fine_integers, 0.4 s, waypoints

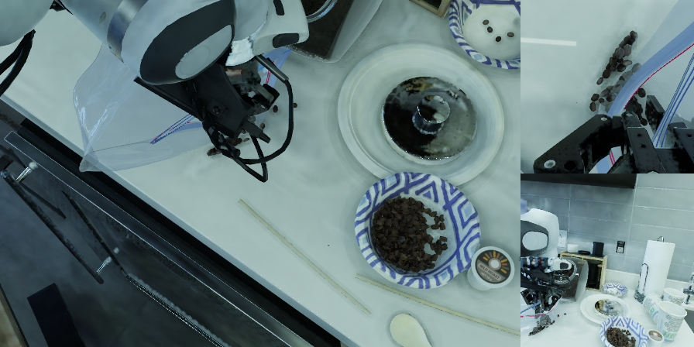R 496 113 28, -1 0 -100, -43 90 1, 18. Camera 297 -290 836, 21 34 -92, 85 -52 0
49575,11327,2840,6974,-30497,-117,1819

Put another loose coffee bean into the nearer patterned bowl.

50101,11658,1210,6763,-30678,0,1809
